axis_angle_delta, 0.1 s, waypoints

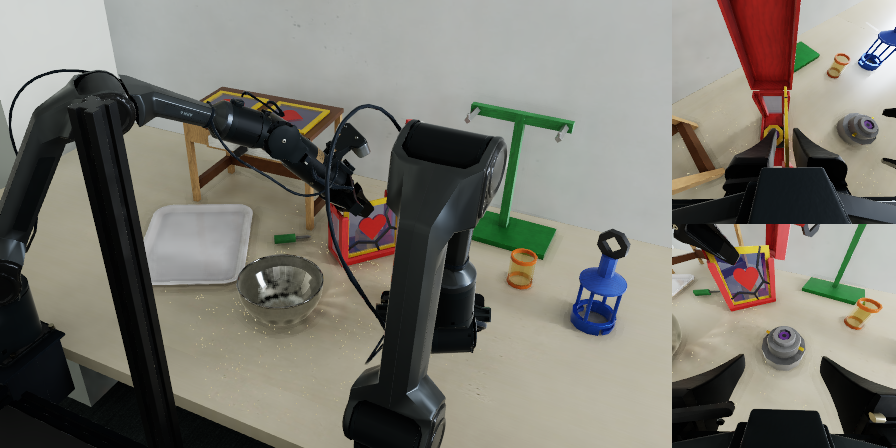R 319 -232 50, 77 34 -55, 40 -92 -1, 99. L 447 -61 116, 52 -45 -73, -67 -75 -2, 21. Camera -442 -448 706, 75 37 -54, 44 -90 0

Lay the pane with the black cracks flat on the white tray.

right position: 0.0 0.0 0.0; rotation: -0.12 0.16 -0.98 0.9; gripper: 9.9
left position: 0.1 -0.3 0.2; rotation: -0.29 -0.56 -0.77 0.8; gripper: 2.2
